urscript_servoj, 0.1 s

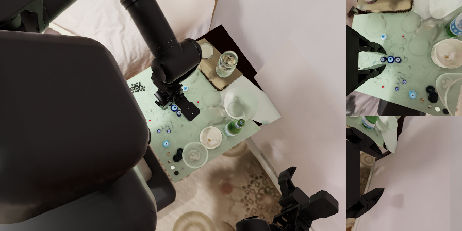R joints 9 -9 -17 -115 10 45 40, 469 -337 159, 78 22 -59, 27 -96 0, 94. L joints -67 31 -112 -106 77 65 21, 250 115 15, 0 1 -100, -98 -19 0, 34. Camera 137 -102 986, 10 17 -98, 85 -52 0
servoj([0.1631, -0.1503, -0.2945, -2.0103, 0.1774, 0.7800, 0.7058]) # right
rq_move(0) # right
servoj([-1.1740, 0.5326, -1.9570, -1.8550, 1.3355, 1.1269, 0.3679]) # left
rq_move(162) # left

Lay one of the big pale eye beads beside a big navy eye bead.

servoj([-1.1822, 0.5396, -1.9490, -1.8714, 1.3539, 1.1393, 0.3793]) # left
rq_move(158) # left
